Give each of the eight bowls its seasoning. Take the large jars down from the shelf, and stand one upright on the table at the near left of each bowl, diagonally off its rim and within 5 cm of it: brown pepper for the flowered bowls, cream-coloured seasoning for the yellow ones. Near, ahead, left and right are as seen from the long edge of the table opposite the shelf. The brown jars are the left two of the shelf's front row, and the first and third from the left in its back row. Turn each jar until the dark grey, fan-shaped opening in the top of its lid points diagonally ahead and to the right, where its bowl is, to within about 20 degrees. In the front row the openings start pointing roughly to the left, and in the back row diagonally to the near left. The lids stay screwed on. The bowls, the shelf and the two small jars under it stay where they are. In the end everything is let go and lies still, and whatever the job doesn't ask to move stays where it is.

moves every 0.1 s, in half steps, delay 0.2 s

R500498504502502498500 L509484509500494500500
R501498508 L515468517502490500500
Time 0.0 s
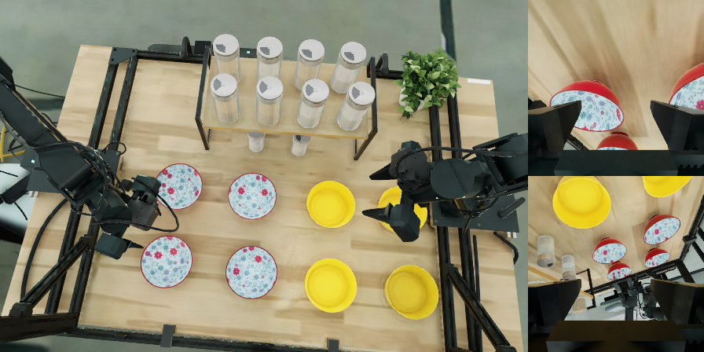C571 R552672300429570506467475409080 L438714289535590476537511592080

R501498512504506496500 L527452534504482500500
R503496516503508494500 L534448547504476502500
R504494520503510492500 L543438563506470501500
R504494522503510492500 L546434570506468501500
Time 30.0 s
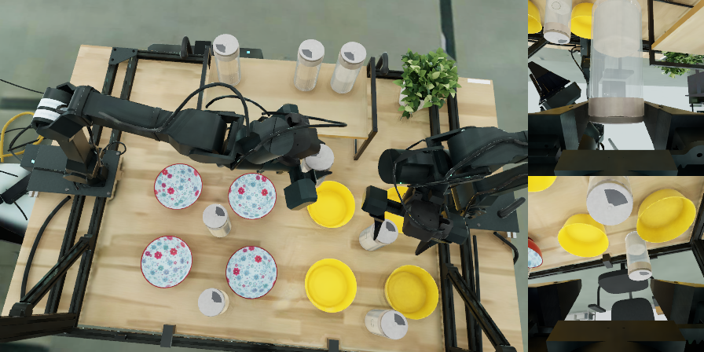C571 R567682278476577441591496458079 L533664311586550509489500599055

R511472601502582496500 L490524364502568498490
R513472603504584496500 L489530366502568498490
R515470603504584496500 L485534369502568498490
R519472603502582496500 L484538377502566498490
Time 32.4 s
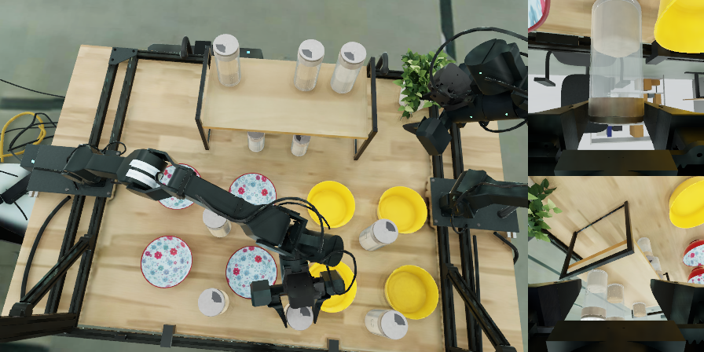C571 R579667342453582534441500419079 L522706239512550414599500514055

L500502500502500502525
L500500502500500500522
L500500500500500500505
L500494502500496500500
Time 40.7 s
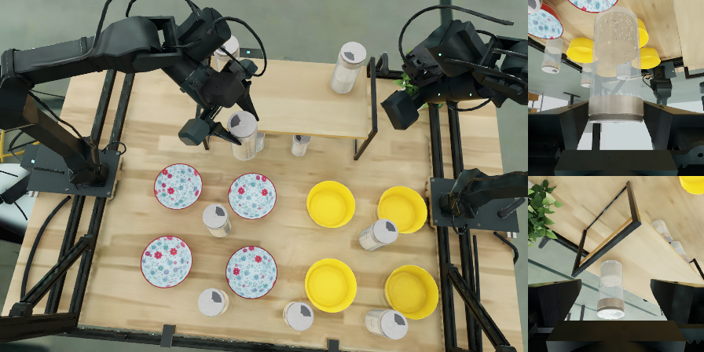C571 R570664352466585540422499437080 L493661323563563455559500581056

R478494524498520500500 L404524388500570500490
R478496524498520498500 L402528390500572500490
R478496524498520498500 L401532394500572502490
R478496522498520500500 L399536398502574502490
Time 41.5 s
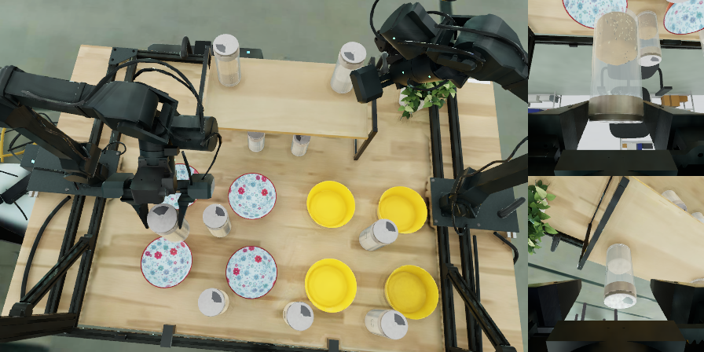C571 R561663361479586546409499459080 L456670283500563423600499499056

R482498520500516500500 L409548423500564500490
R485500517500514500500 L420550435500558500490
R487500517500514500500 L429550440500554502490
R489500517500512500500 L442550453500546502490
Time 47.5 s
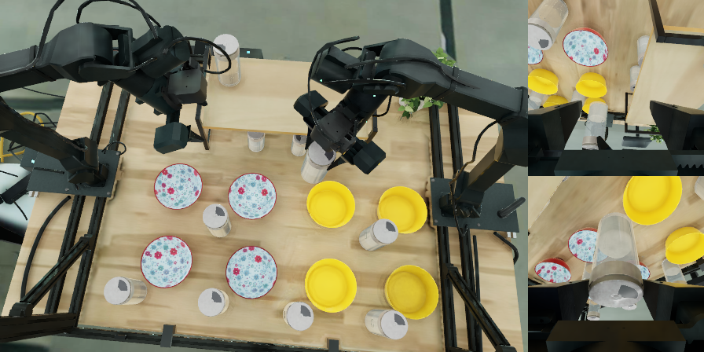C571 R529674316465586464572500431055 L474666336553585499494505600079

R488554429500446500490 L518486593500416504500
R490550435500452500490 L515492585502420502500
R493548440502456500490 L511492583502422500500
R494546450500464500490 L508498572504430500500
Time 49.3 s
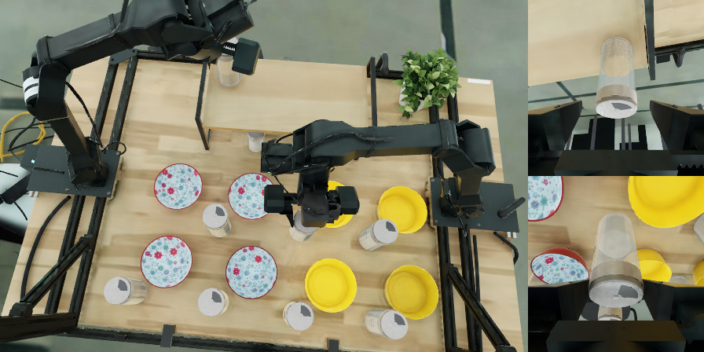C571 R526699289500586449600500499055 L482665376517584551405501531079

R500530500500486500490 L510524527
R500520500500490500490 L506516518502500500460
R500516500 L503510510502500500460
R500510500502498500526 L502504504500500500460
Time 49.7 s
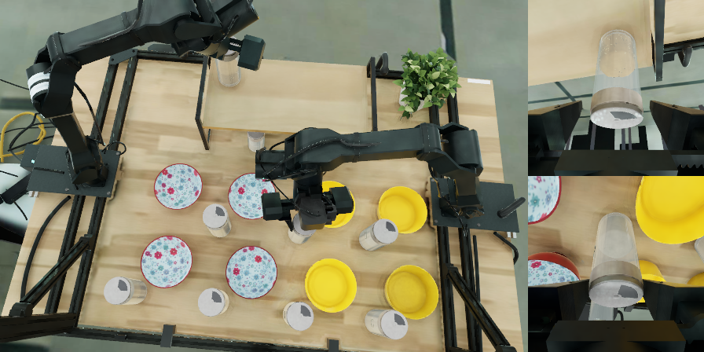C571 R526706289505586449600500510055 L484671383517584551405501531073

R500506500502498500526 L500502502500500502460
R500502502500498500522 L500500502500500502460
R500502502500500500505 L500500500500500500460
R500494502500504500500 L500494500500502500490
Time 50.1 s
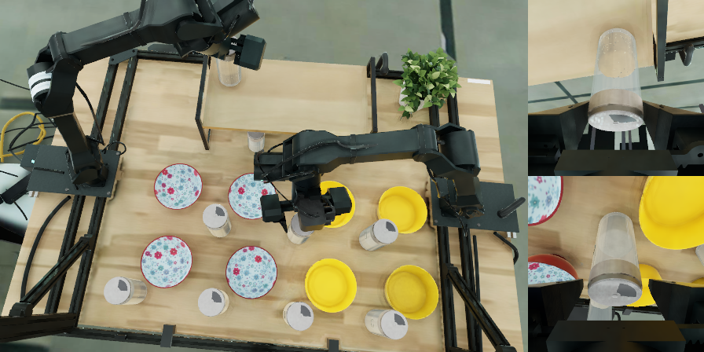C571 R526708289505586450599500511075 L485672384517584551405501531056

R500488504500508500500 L500490502500504500490
R501472508500514500500 L500480500502508500490
R501462510500520500500 L500470500502510498490
R499462510500520500500 L500470500500510498490
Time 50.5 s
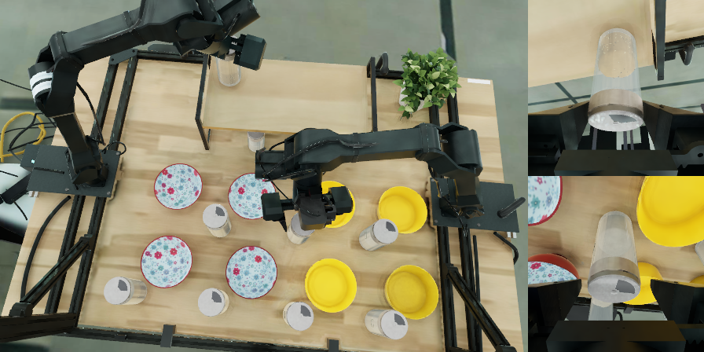C571 R526706289504586449600500508079 L485671384517584551406500533056

R499466510500518500500 L500470500500510500490
R499482506500510500500 L498480502
R500494502 L500492500
hold
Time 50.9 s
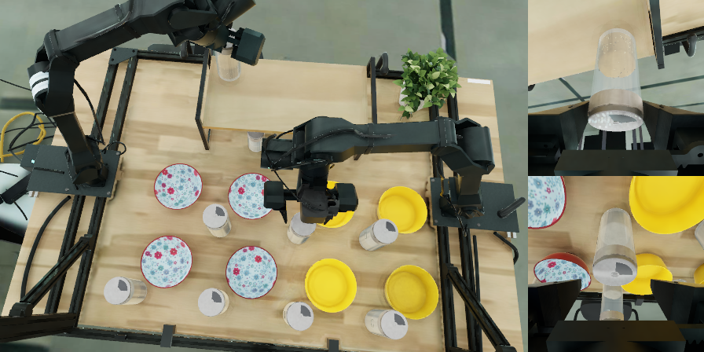C571 R526699291497586450600500496079 L485666384521584549408500539056

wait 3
R500496502500502500500 L501488488502510498490
R500492504 L502478474502520500490
R501488506500506500500 L498466456502534500490
R501486510500508500500 L497462446500542500490
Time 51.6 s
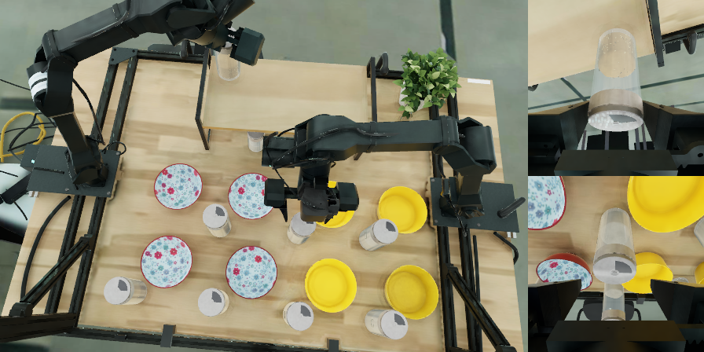C571 R526698292497586450600500494079 L485665383522584549409500541056

R503484512500508500500 L488462433500552500490
R501484512500508502500 L482464425502556500490
R501484512500510502500 L471474418502562500490
R501486512500510500500 L466482413502568502490
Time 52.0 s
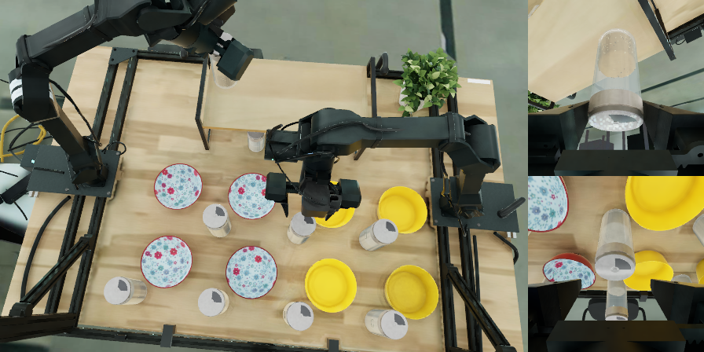C571 R526695293494586450599501490079 L484657370537584539427500569056

R501488512500510500500 L456492407502572502490
R499490512500510500500 L452498404502576500490
R499492512500510500500 L446510402502578500490
R499496512500510498500 L441516401502580500490
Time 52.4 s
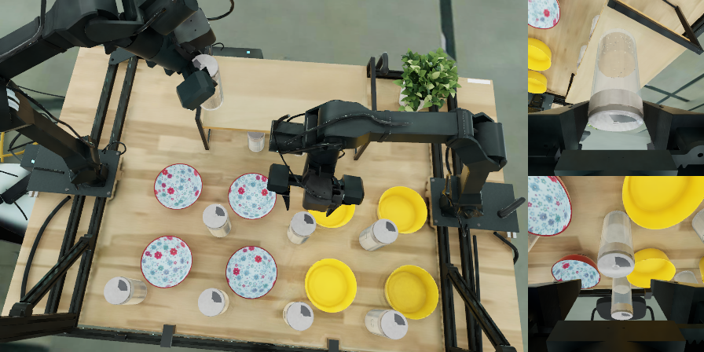C571 R526693295491586450599501484079 L477654355550584521461500592056

R499496514500510498500 L437528401502582500490
R499496514500510500500 L434538403502582502490
R501498512500510500500 L432548405502582502490
R501498512500510500500 L432552409502582500490
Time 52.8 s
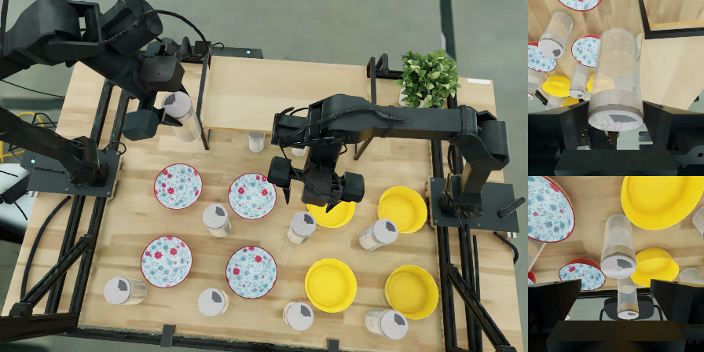C571 R526692298487586451597501477079 L464658333553584488522500598056

R501500510500510498500 L433558415500582498490
R499500512500510498500 L433558421500580498490
R501500512500508498500 L436562431502578500490
R501500510500508500500 L439564439502576500490
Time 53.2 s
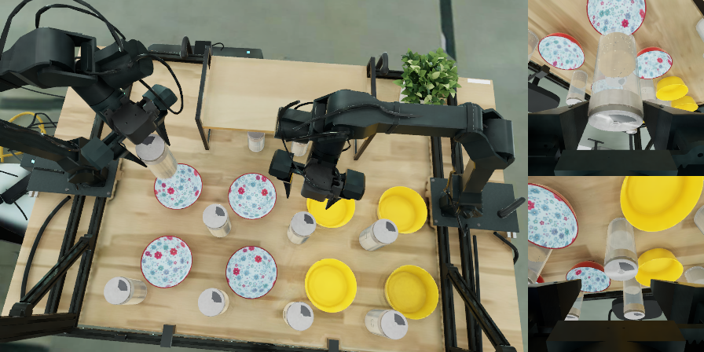C571 R526691300485586452596501471079 L451667317541584464566500575056

R501500510500508500500 L443566449500572500490
R501502510500508500500 L446564456500568500490
R501500508500506500500 L455562466500562500490
R501500506500506500500 L461560471500558500490
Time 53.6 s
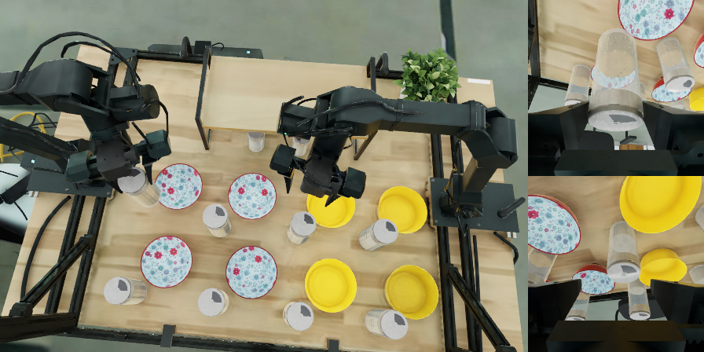C571 R526691303482586453594500465079 L437681304514584448597500526056

R500500504 L474556482500546500490
R500500504 L485554487500540498490
L494550495500528500490
L498548498500524500490
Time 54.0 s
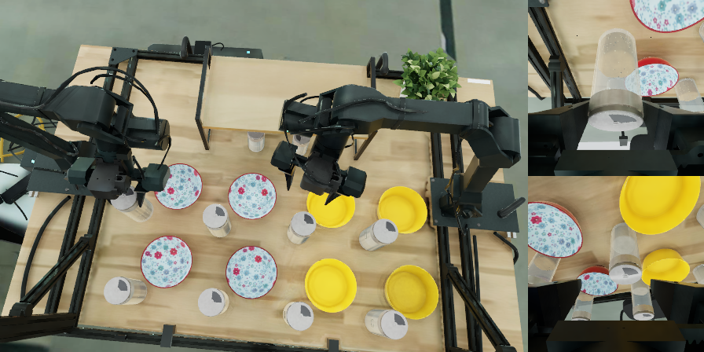C571 R526691304480586453592500462079 L430693299494584446599500489056

L500546500500518500490
L500544500500518500490
L498536500500514500490
L498528500500512500490
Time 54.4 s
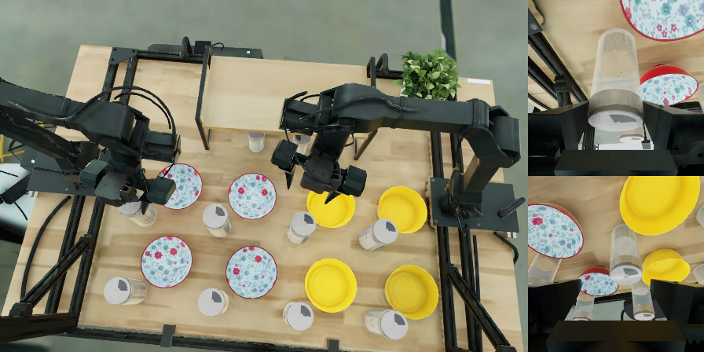C571 R526691304480586454592500461079 L429702299486584447596499473056

L500518500500508500490
L500512500
L500506500
hold
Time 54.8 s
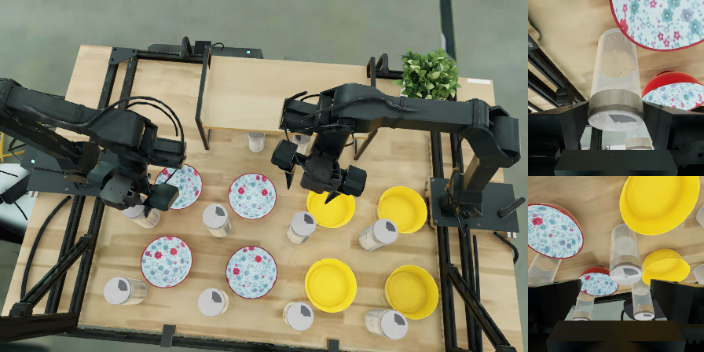C571 R526691304480586454592500461079 L429707299482584449594499467056

hold
hold
L498500500500502500524
L498500500500502500524
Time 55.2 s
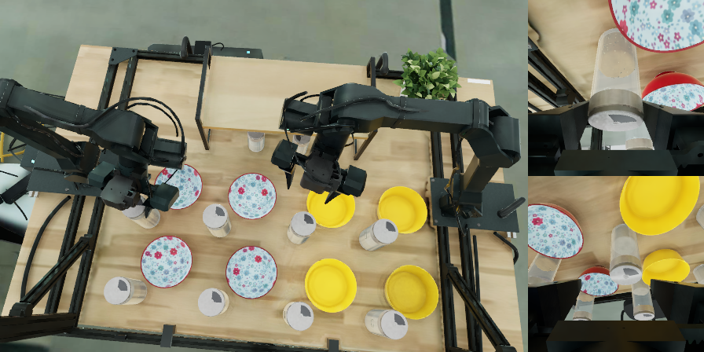C571 R526691304480586454592500461079 L429708299482584449594499466056

L500500500500500500521
L500498500500500500505
L500492502500496500500
L502486504500492500500
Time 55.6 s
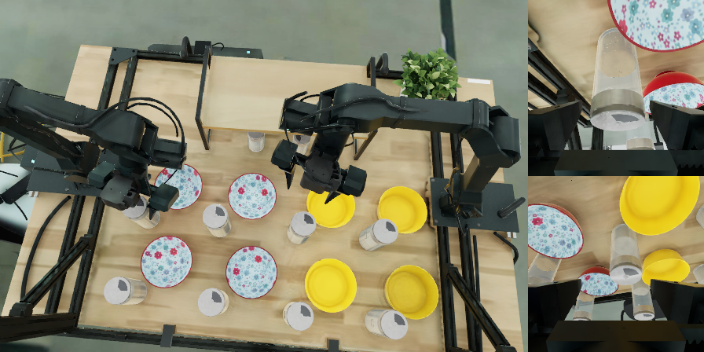C571 R526691304480586454592500461079 L429708299482584449594499466078

L505474508500486500500
L505468510500482500500
L505462510500480500500
L505460510500480500500
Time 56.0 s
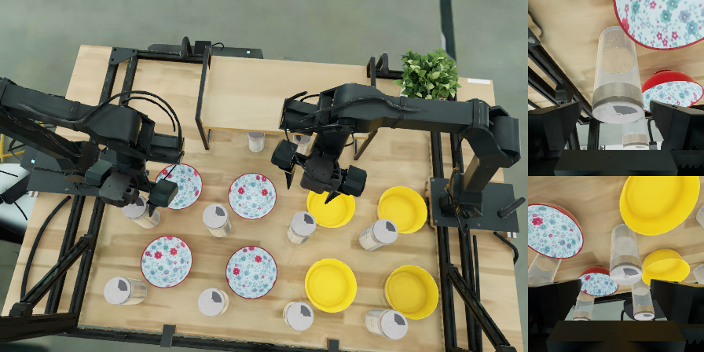C571 R526691304480586454592500461079 L430705300484584448595499470079

L515464517500476500500
L526468522500474500500
L535474529500472498500
L539476533500470500500
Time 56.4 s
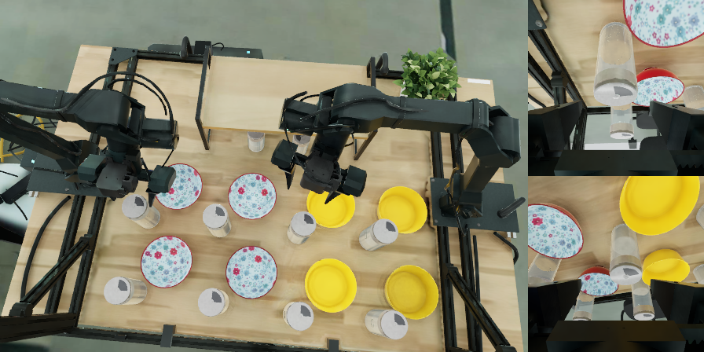C571 R526691304480586454592500461079 L431698302491584446599500484079

L539480535500470500500
L539480535500472500500
L535484531500478500500
L528490526500482500500
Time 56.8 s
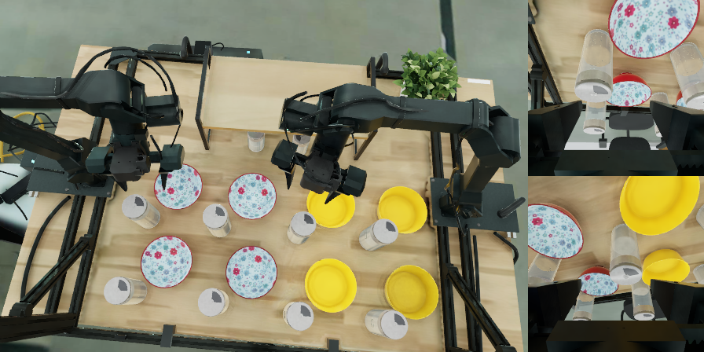C571 R526691304480586454592500461079 L439693309504584446600499507079

L515496513498492500500
L506498503
hold
hold
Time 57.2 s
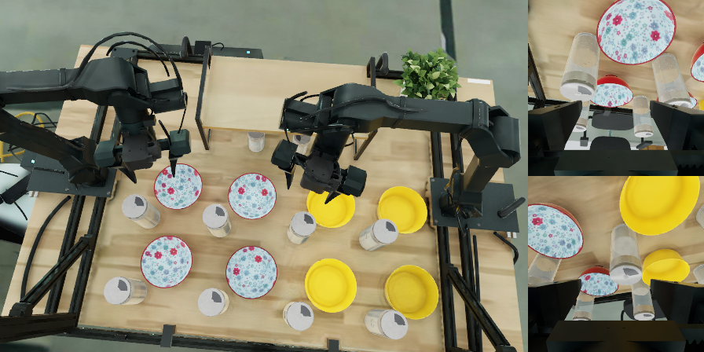C571 R526691304480586454592500461080 L444691313510584447599500517079

hold
hold
hold
hold
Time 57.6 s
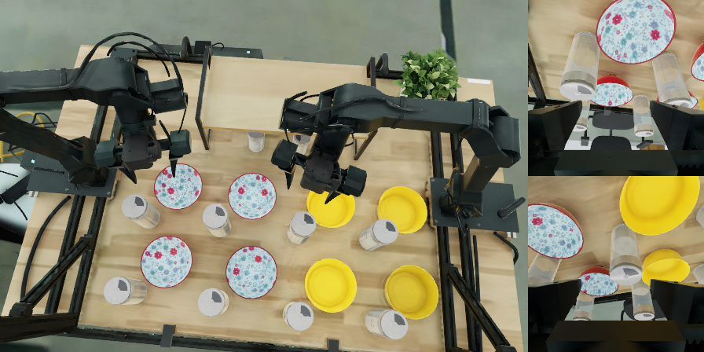C571 R526691304480586454592500461080 L444691313509584446599500517079

hold
hold
hold
hold
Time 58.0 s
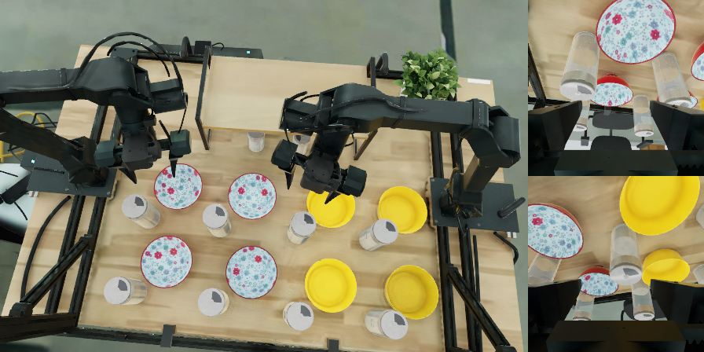C571 R526691304480586454592500461080 L444691313509584446599500517079

hold
hold
hold
hold
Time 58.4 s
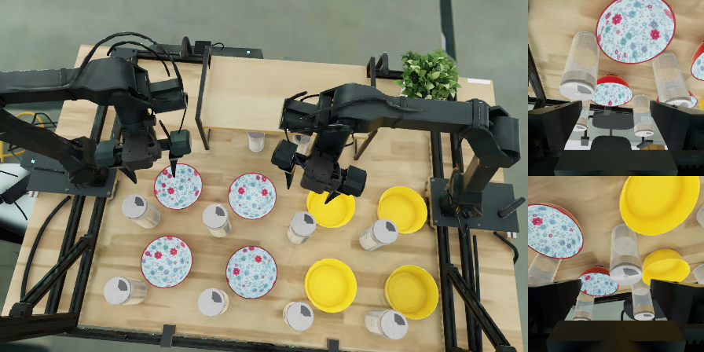C571 R526691304480586454592500461080 L444691313510584446599499517079

done
